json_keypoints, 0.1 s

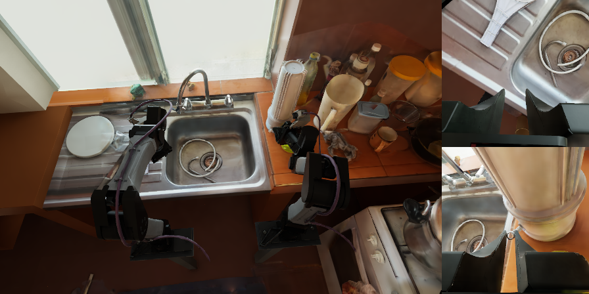R 392 -247 280, 95 25 -19, 18 -93 -32, 12. L 290 229 303, 37 27 -89, 57 -82 -1, 30. Camera -162 12 1085, 52 -2 -86, -8 -100 -2
{"right": {"points": [278.0, -276.4, 303.2, 389.1, -231.7, 285.2, 394.8, -261.6, 275.1]}, "left": {"points": [244.9, 196.5, 409.9, 303.8, 207.8, 302.9, 275.3, 249.3, 303.4]}}

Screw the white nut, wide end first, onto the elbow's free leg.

{"right": {"points": [283.3, -274.5, 298.1, 395.6, -237.0, 276.0, 398.7, -255.6, 269.4]}, "left": {"points": [244.8, 196.6, 409.6, 304.0, 207.4, 302.7, 274.9, 249.8, 303.2]}}
